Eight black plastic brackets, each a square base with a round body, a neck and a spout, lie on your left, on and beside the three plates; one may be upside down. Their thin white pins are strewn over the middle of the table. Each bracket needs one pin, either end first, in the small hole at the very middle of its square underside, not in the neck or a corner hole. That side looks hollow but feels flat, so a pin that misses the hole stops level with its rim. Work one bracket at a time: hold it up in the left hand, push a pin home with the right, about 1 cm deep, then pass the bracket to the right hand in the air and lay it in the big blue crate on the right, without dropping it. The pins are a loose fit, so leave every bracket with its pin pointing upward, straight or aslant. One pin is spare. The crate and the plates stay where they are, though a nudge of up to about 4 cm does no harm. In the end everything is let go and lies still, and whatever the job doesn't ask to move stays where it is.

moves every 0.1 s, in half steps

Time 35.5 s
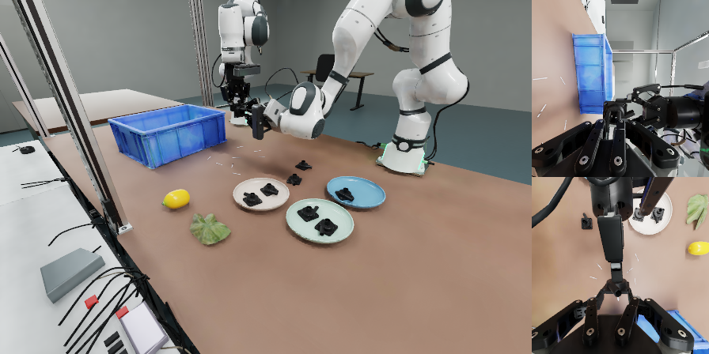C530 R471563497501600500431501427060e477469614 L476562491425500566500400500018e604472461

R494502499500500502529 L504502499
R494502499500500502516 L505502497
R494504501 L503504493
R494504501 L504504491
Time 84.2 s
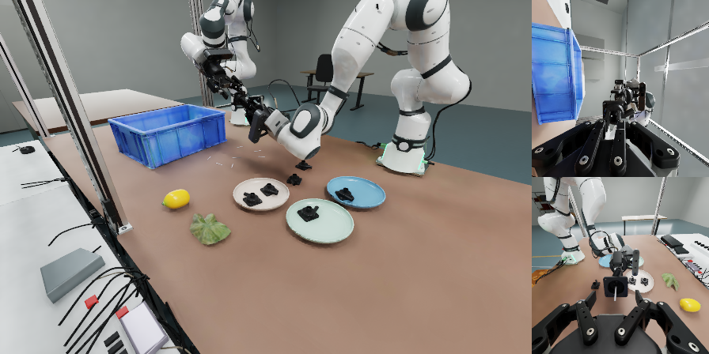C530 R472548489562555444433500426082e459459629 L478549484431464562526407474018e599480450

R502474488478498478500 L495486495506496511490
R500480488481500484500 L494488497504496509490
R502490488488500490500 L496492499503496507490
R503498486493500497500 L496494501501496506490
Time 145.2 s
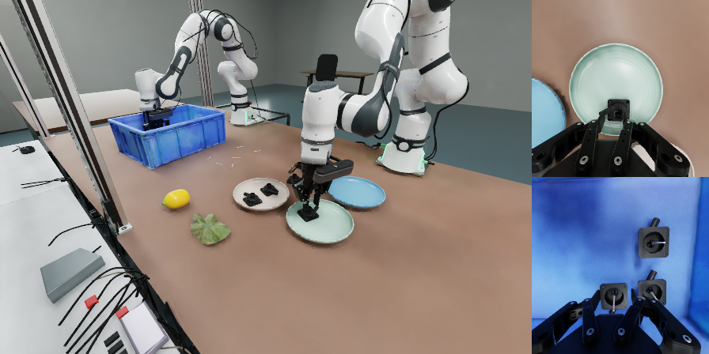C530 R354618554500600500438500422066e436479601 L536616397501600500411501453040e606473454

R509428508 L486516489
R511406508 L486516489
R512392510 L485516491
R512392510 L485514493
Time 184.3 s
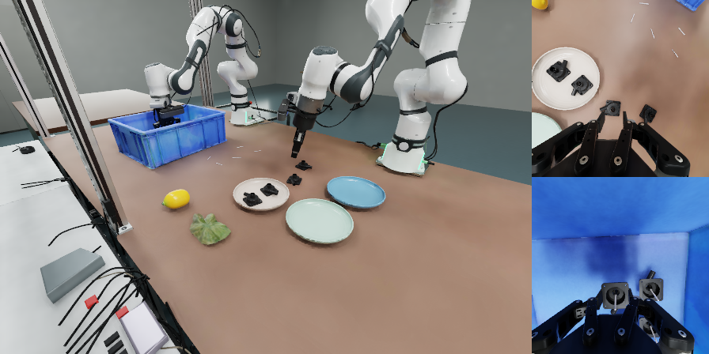C530 R376612539502600501437502422054e447475602 L530595453486598516525488596040e628458470

R492528501 L518542491462528473500
R492526499 L512554492471522478500
R492524499 L504562491479516482500
R492520499 L498564489486510489500
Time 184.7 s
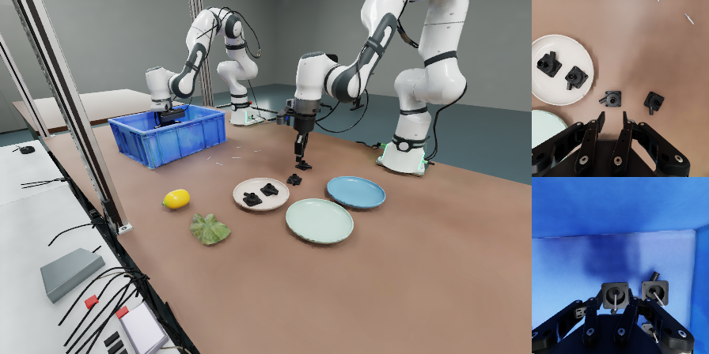C530 R376616540502600501437502422054e446477600 L535601453498600505534496594040e625459471

R490512498 L490550486489506494500
R491508496 L480542486490502498500
R491506496 L476536485492502501500
R491504496 L474534487491502502500
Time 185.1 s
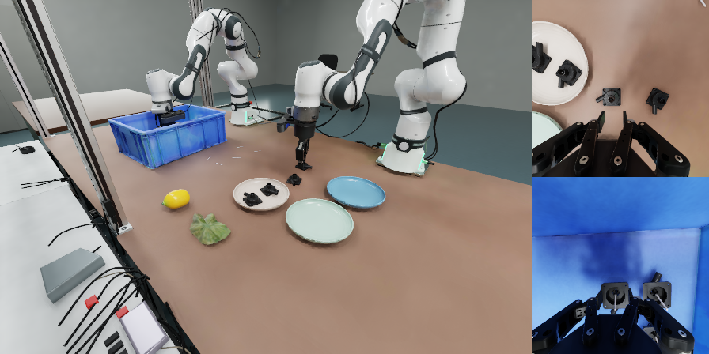C530 R376618540502600501437502422054e446478599 L537607453501600504535496594040e621461470

R491504496 L474532489493502503500
R491504496 L474532489493502503500
R491504496 L474528489493502503500
R491504496 L474528489493502503500
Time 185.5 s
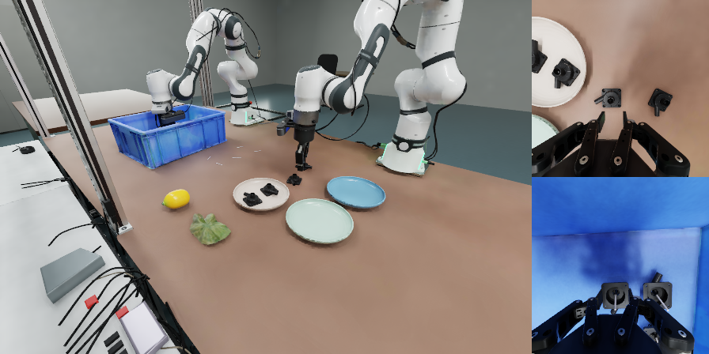C530 R376618540502600501437502422054e446478599 L537610453501600503535497594040e619462469

R491504496 L474528489493502503500
R491504496 L474524489493502503500
R491504496 L474520489493502503500
R491504496 L473514491493502503500
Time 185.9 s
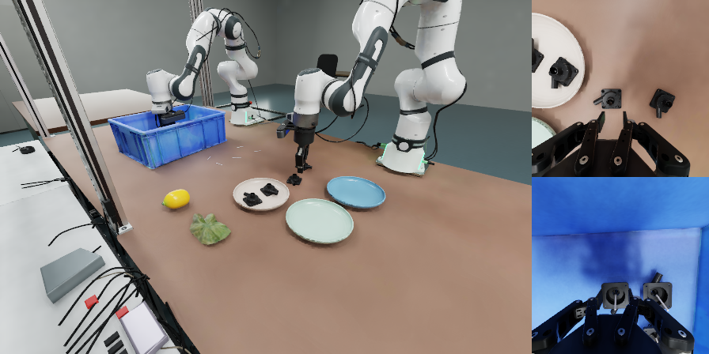C530 R376618540502600501437502422054e446478599 L537612453501600503535497594040e617462469

R491504496 L473512491493502503500
R491504496 L473510491493502503500
R491504496 L473510491493502503500
R491504496 L475510491494502501500
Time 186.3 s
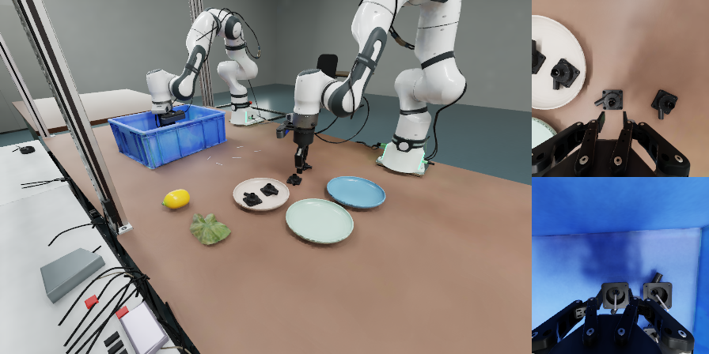C530 R376618540502600501437502422054e446478599 L536613452500600502536498593040e617463468

R491504496 L479508494
R491502496 L483504495
R491504496 L489502496
R491504496 L496498497
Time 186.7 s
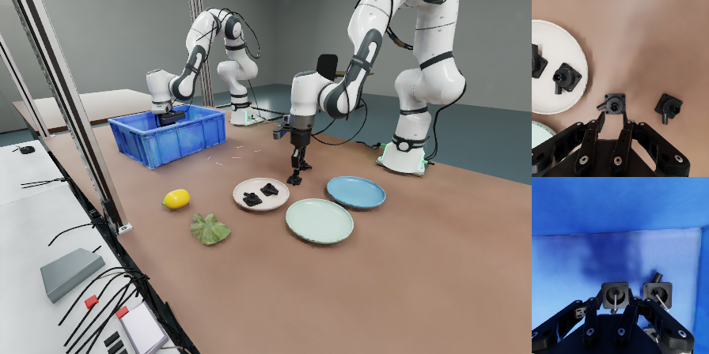C530 R376618540502600501437502422054e446478599 L533614452500600500536500593040e614464468

R491504496
R491502496 L506496501
R491502496 L506496501
R491502496 L506496501
R491504496 L506496501
R491502496 L506496501
R491504496 L506496501
R491502496 L506496501
R491502496 L506496501
R491502496 L506496501
R491504496 L504496501
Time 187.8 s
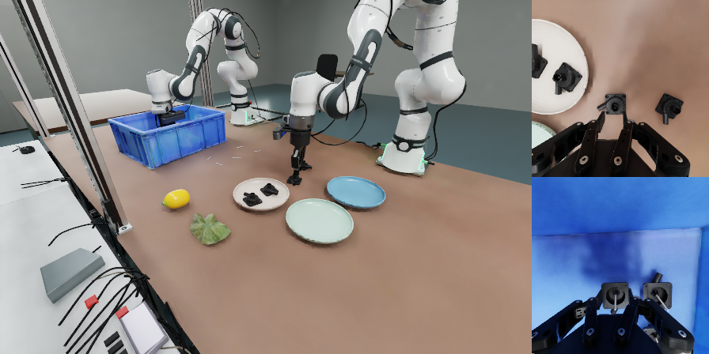C530 R376618540502600501437502422054e446478599 L533614452500600500536500593040e614464468

R491502496 L504496501
R491502496 L504496501
R491504496 L502496500
R491502496 L502496500
R491502496
R491504496
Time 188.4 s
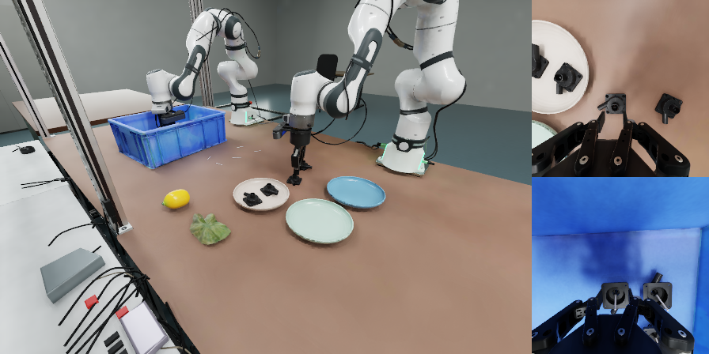C530 R376618540502600501437502422054e446478599 L533614451500600500536500593040e614464468

R491504496
R491502496
R491502496
R491504496
R491504496
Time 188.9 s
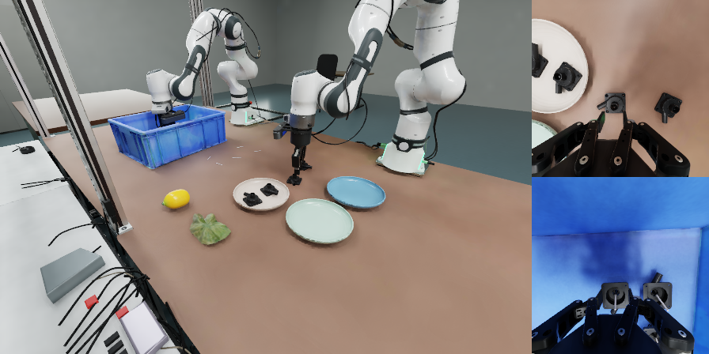C530 R376618540502600501437502422054e446478599 L534614452500600500536500593040e615464468

R491502496497498504514 L498504502
R491502496497498504513 L494508501
R491502496497498504513 L489518504500496500500
R493502497497498504508 L483526505
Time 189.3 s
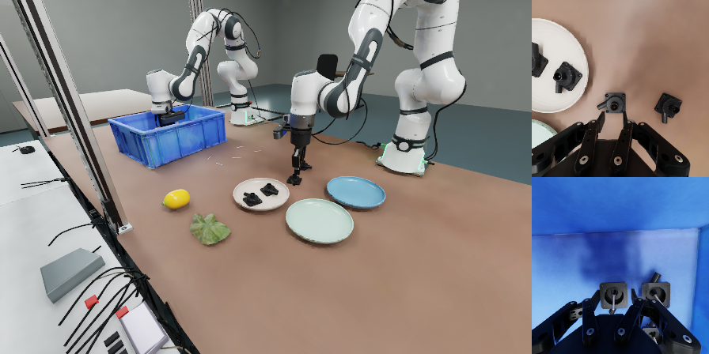C530 R375618539501600500438501422067e446478599 L534614452500600500535500594040e614464468

R496502499 L479536504
L477544506500498500500
R502492502 L475544505
R502484502 L473540503
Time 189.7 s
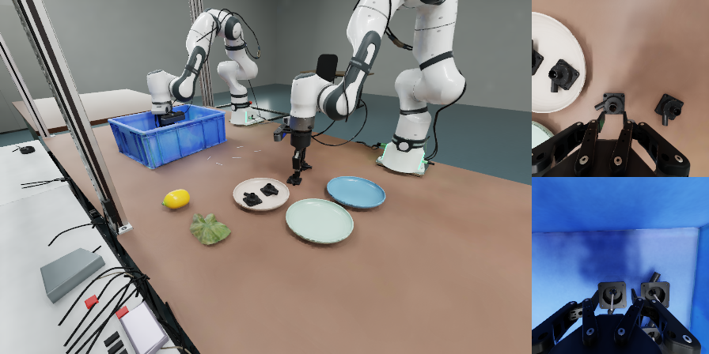C530 R375619539500600500438500422067e446479599 L534616452501600500534500594040e613465468

R502474502 L473532501
R502464502 L472526499
R504438503 L472522499
R505416505 L472520499
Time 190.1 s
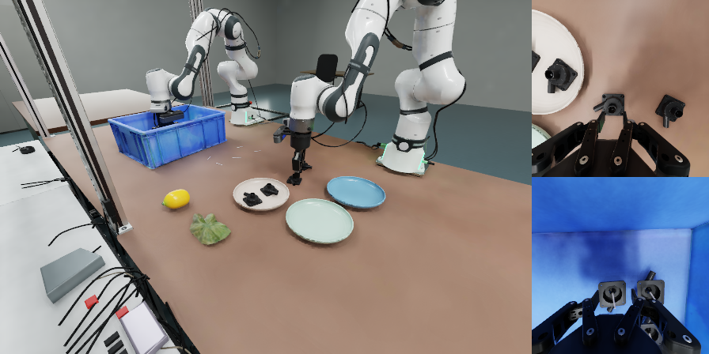C530 R373617538500600498438499422067e446478599 L534617452501600500534499594040e612465468

R511394508 L474520499
R516382513 L478520500
R519380516505502497500 L484518499
R524382515505504497494 L490510498
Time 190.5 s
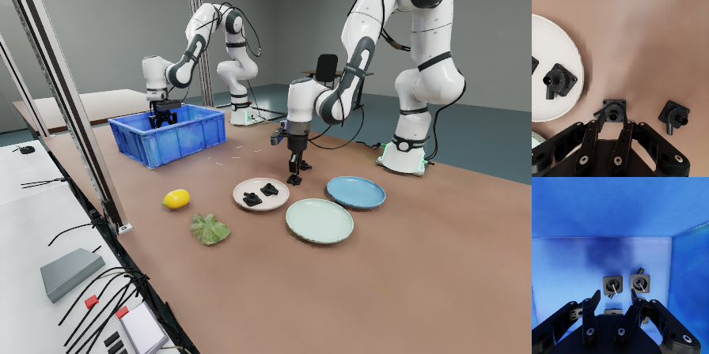C530 R372602537499600497439497421067e448472606 L531620453501600500534500594040e609467467

R526386515507504497494 L496502497
R526388513507504497494 L500496498
R524412515507504497500 L502496498
R531416508507504497500 L504496499500500500460
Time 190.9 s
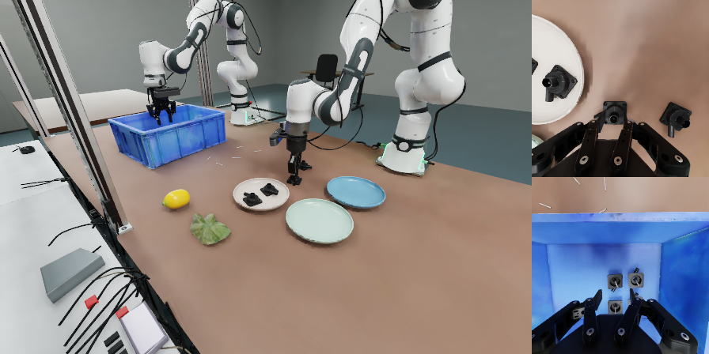C530 R374588536500600497439498420061e449466614 L530620453500600500534500594040e608468467

R538416505506504499500 L504496499500500500460
R545408498506502499500 L504496499500500500460
R540424501506502499500 L507498497500498500477
R552434493506504499492 L507498495500498500482
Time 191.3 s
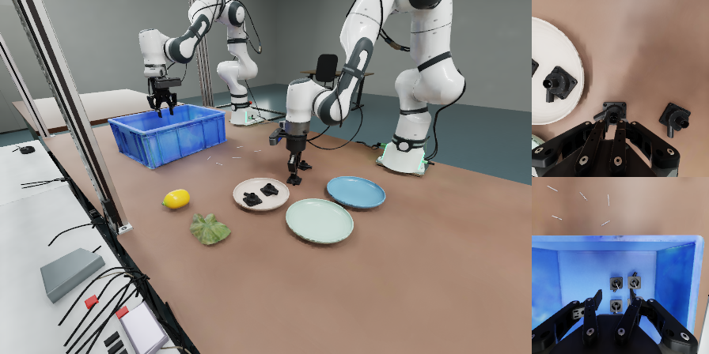C530 R379578533501600497440498420061e450464619 L530620453500600500534500594018e608468467

R561446489506504499492 L507498495500498500482
R571448481508504501493 L507498497500500500482
R559458489508504501500 L507498497
R564470485508502501500 L507494497
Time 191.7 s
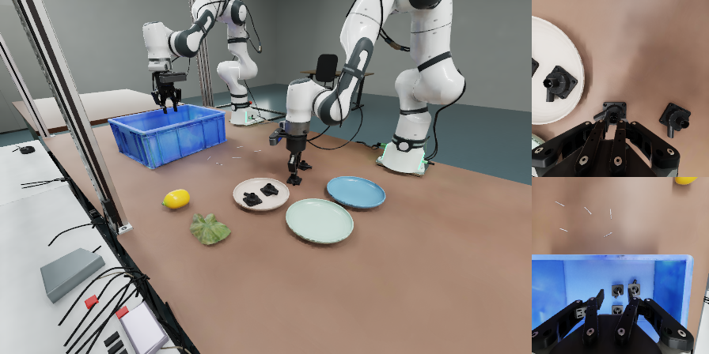C530 R388572527501600497440498420053e452462621 L530620453500600500534500594018e608468467

R566480482506502501500 L507490497
R576486475506502501500 L507486497
R562488483506504501500 L506486503
R565494480508504501492 L505480507
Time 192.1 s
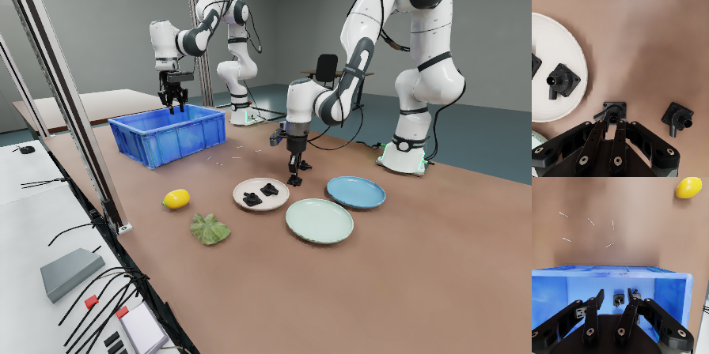C530 R398572522502600497442498419053e454462621 L530620451500600500533500594018e608468467

R565500478508504501492 L504474509
R571506468508504501492 L504468509
R555506476507504503500 L504468509
R558512470507506503500 L508464512
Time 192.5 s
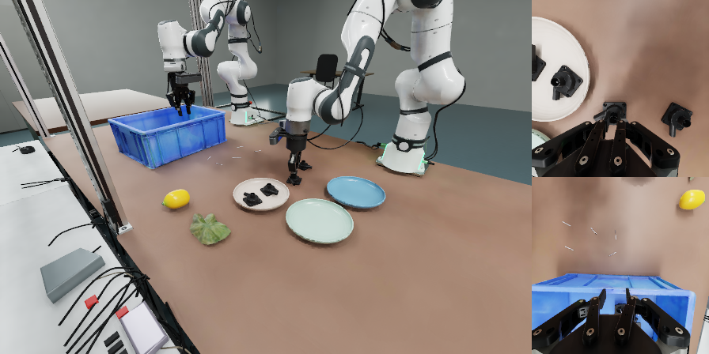C530 R408573517502600497443499418045e456463619 L530618451499600499533501594018e609467467

R561514467506506503500 L510462512
R571516458506506501500 L510460512
R557512466506506501500 L512464512
R558518464506506503492 L512452512
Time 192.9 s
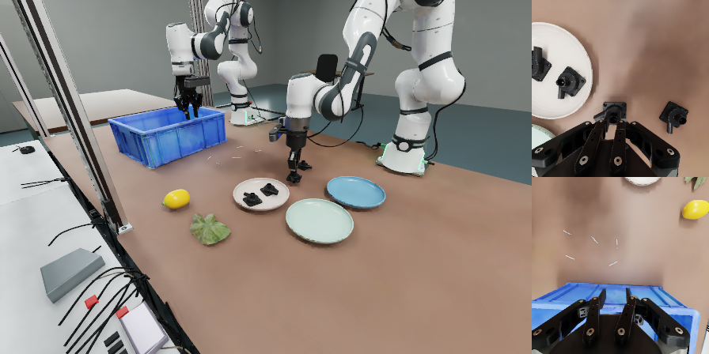C530 R417575511502600498443499418045e459465616 L529616451499600499533501594018e611466468

R560522462506506503492 L512442512
R567526458504506501492 L512430512
R553520465504506503500 L512438512
R551530465504504503500 L512442514509496506490
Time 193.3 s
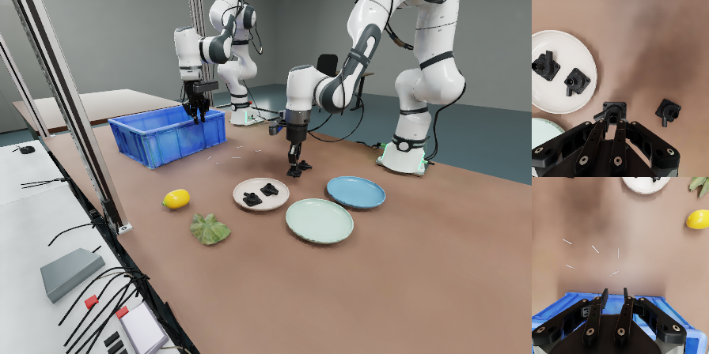C530 R427579506502600499443500418037e462467612 L529610451500600499533501594018e615464469

R552538463504506503500 L511446516514490511490
R557548458502506502500 L513450517519484516490
R543538465501506504500 L513458517518490513490
R539550467501504504492 L509456520519490518490
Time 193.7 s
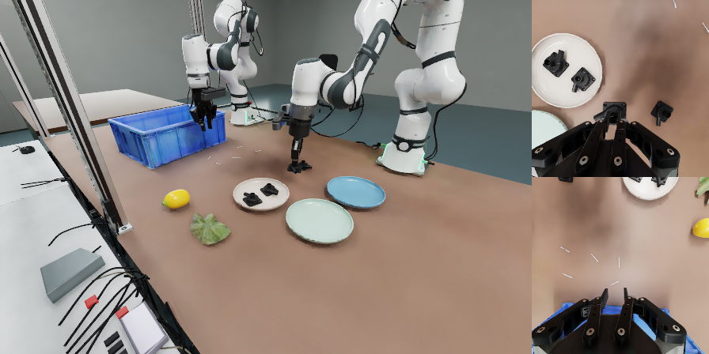C530 R435586500502600499444500417037e466472606 L530604450494600505525497597018e620461469

R536558470501504504492 L502454525521488518490
R538568469501506504492 L497450526523486520490
R529556475501506504500 L500458522517490517490
R522564478503506505500 L498456522519490518490
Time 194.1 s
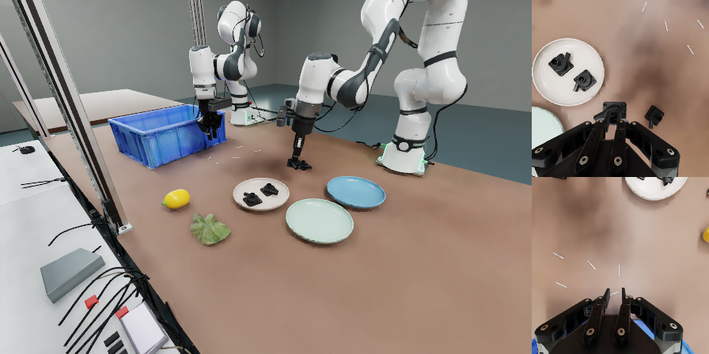C530 R441596497502600499445500417029e469477601 L529599451486598513517489598018e625459470

R518570481502504502500 L493454525521488520490
R518580481 L491450529525486521490
R511560486 L494458523517490517490
R504566489502504502494 L491454527521488518490
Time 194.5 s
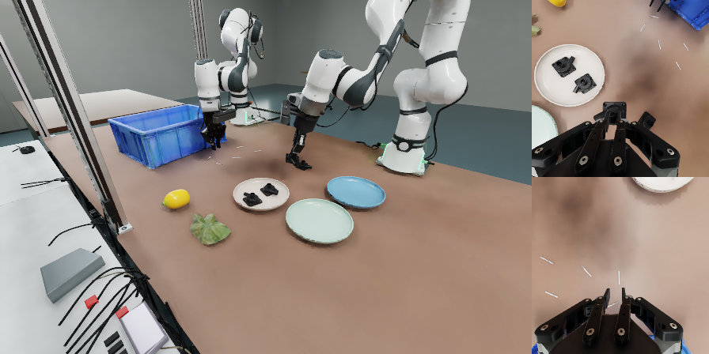C530 R444606495502600499444500417029e471482596 L527596452478596520510482598018e628458470

R500570490502502502494 L486450532527484521490
R499560492500502502494 L486454532525488519490
R499560494 L483448536529486522490
R499558494 L479442539534484523490
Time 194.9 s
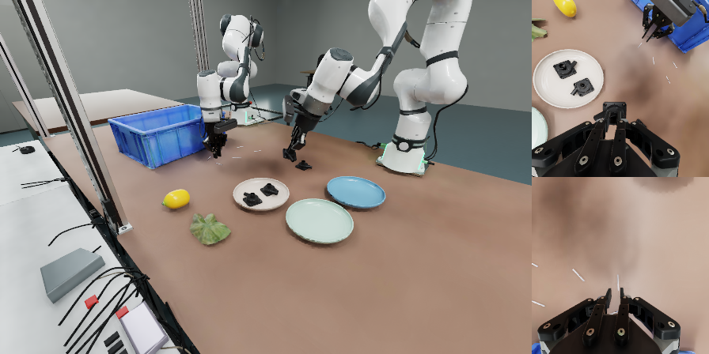C530 R444617495501600499443500418022e472487592 L524591454467590528501471596018e630458471

R499544494 L472436544540480526490
R497534493 L465432544544480526490
R497516493 L461432544546480527490
R499504494 L455432543546480527490
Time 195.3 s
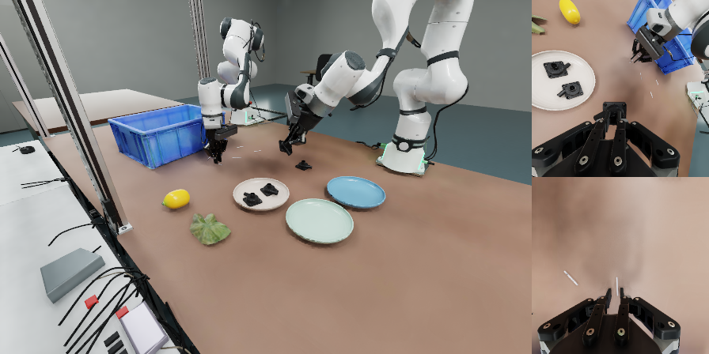C530 R444623494500600500443500418022e472490590 L521585458455580540492451587018e632457471

R501498494 L450432539548480527490
R501494496 L444432538548482527490
R501496496 L440432538550482526490
L437436535550482526490
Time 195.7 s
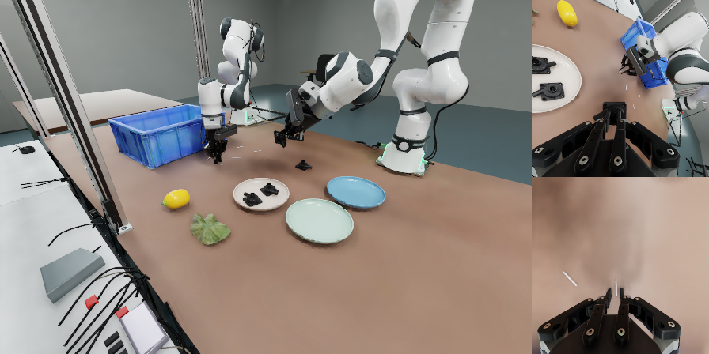C530 R444622494500600499443500418022e472491590 L517579463445566550488434574018e632457470

L435442535550484526490
L431450532550484526490
L429456532551486524490
L425458529551486524490
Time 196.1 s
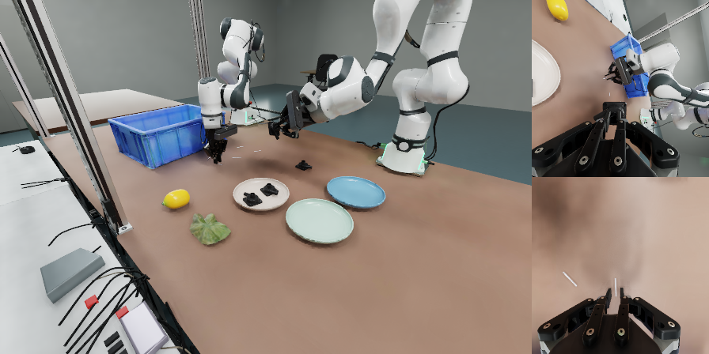C530 R444622493500600499443499418022e472491589 L510572468434545560488415551018e629458468

L423460528551488522490
L424460527551488522490
L438468517537492519490
L441468513536492517490
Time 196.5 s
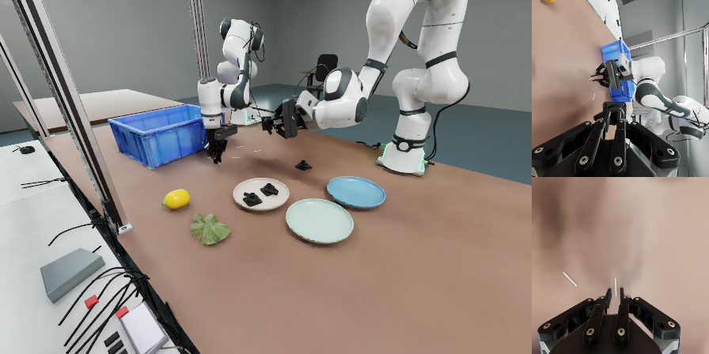C530 R444622493500600499443499418022e472491589 L504569472429527565491405530018e623461464

L443466514534492516490
L443464514534492516490
L451468511526494515490
L453470510524494513490
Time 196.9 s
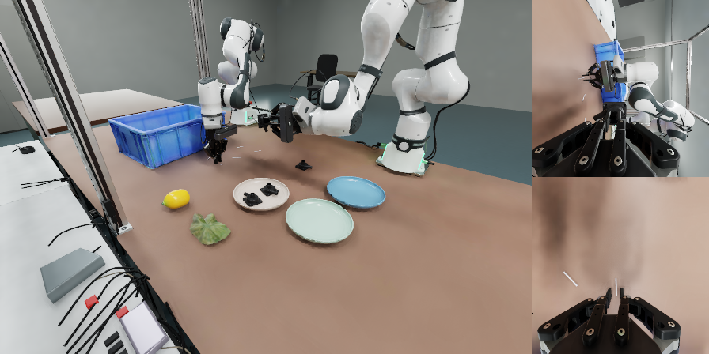C530 R444622494501600499443500418022e472491589 L501567474427517567494402518018e619463462

L454470508524494513490
L453468510524494513490
L455468510524496513490
L458472506521496510490
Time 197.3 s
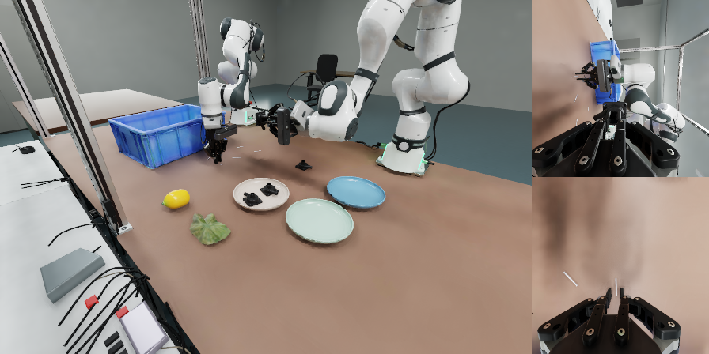C530 R444622494501600499443500418022e472491589 L498566476427509568496400509018e615465460

L460472505519496510490
L460472505519494510490
L463472503514494511490
L467474502512494510490
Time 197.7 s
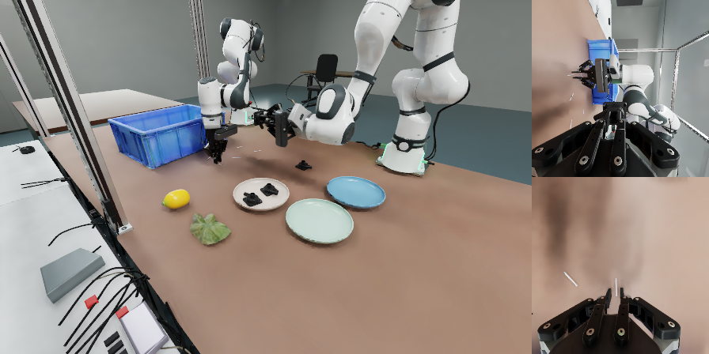C530 R444622494501600499443500418022e472491589 L497566477427505568496400504018e613466459

L470474498508494510490
L472474497508494510490
L472474497506494509490
L472474499506496509490
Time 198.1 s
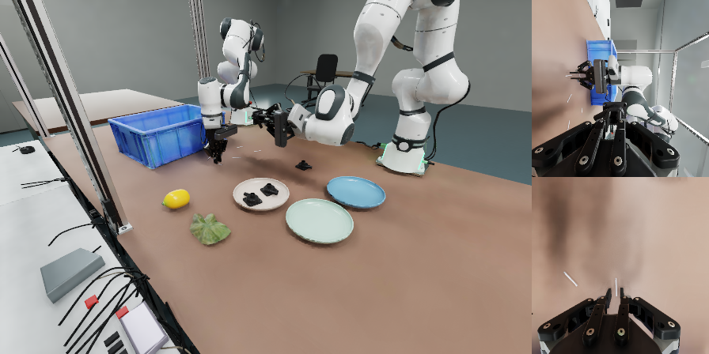C530 R444622494501600499443500418022e472491589 L495564477426503567497400502018e613467459

L478480500505496507490
L484488499503498505490
L492496499
hold
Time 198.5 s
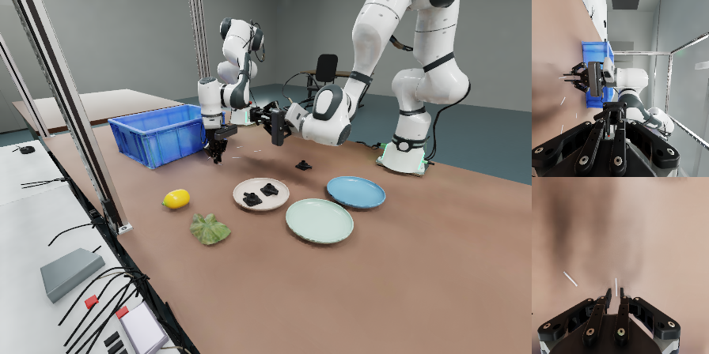C530 R444622494501600499443500418022e472491589 L493562477425500566500400499018e612467458

hold
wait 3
R500504500
R498508500
R498510498
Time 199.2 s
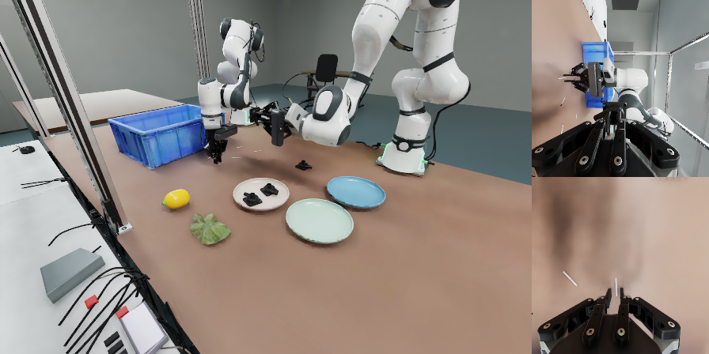C530 R444623494500600500443500418022e472491589 L493562476425500566500400499018e612467458

R498510498
R500510498
R501508496
R503504496
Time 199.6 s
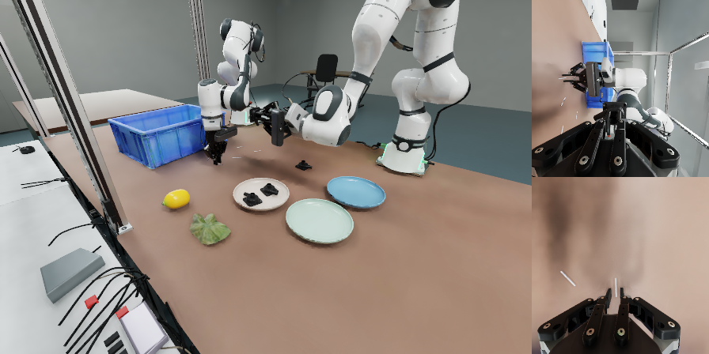C530 R444624494500600500443500418022e472492589 L493562476425500566500400500018e612467458

R503504496
R503504496
R502504498
R502504498
R502504498
R502504498
R502504498
R502504498500498500492
R502504498500498500492
R502504500500498500492
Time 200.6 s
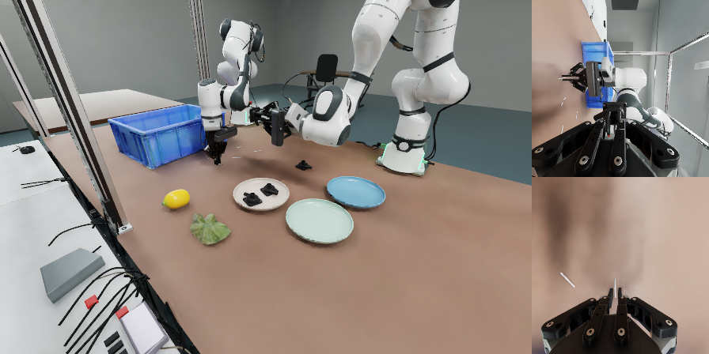C530 R444624493501600500443500418014e472492589 L493562476425500566500400500018e612467458

hold
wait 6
R500504502500500500493
R500504502500500500493
R500504502500500500494
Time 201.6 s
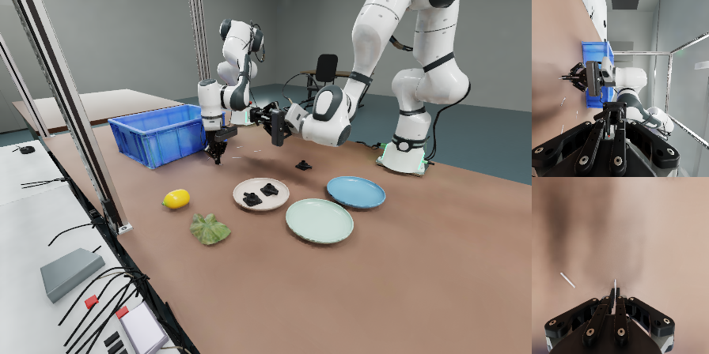C530 R444624493501600500443500418007e472492589 L493562477425500566500400500018e612467458

R498504502
R498504502
R498504502
R498504502
R498504502
R498504502
R498504502
R498504502500500500493
R498504502500500500493
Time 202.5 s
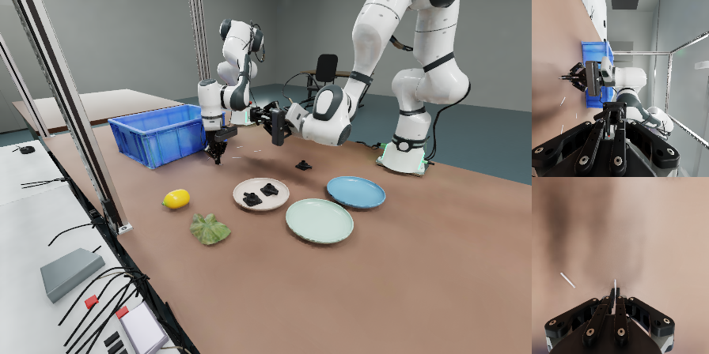C530 R444624493501600500443500418007e472492589 L493562477425500566500400500018e612467458

R498504502500500500493
R498502502
R498502502
R498502502
R498502502
R498502502
R498502502
R498502502
R498502502
R498502502
R498494502
R498484502
R498456502500504500499
R498430502500508500499
R499400504500520500499
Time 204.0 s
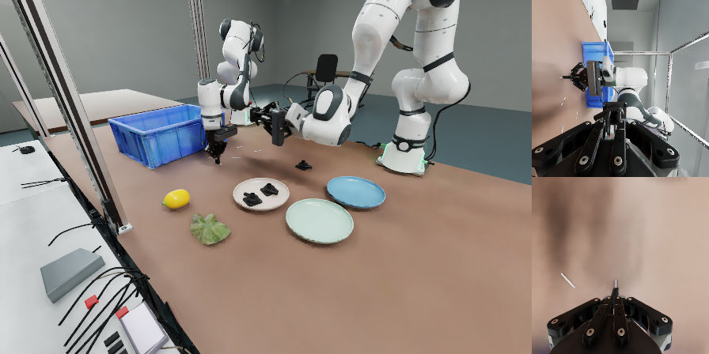C530 R444622492501600499442500418002e472491589 L493562477425500566500400500018e612467458

R502376511502530500499
R507372518504534501499
R509370526504536501499 L495500505
R510374532506538503499 L490500508
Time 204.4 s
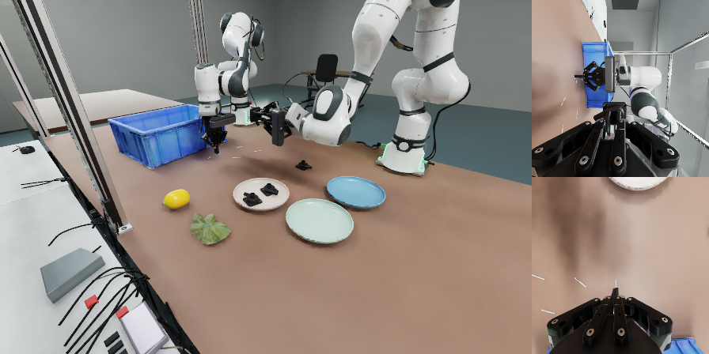C530 R445607491502600498431500428002e473485594 L493562477425500566500400500018e612467458

R507384538506538503499 L488500512
R510386545506540503499 L474498520
R513386549506540503499 L460498527
R515390552506538503499 L449496533
